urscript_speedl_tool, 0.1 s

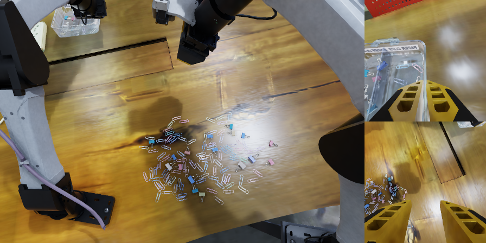R -21 351 322, -54 83 13, 15 -6 99, 44. L -328 487 615, -12 78 61, 99 9 8, 2. Camera 563, -6 92 38, 100 7 0

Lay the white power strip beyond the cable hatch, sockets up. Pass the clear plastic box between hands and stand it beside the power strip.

speedl(in_tool([0.000, 0.000, 0.000, 0.00, 0.00, 0.00]), a=5) # right
rq_move(134) # right
speedl(in_tool([0.010, 0.012, 0.118, 0.10, 0.05, -0.09]), a=5) # left
rq_move(255) # left
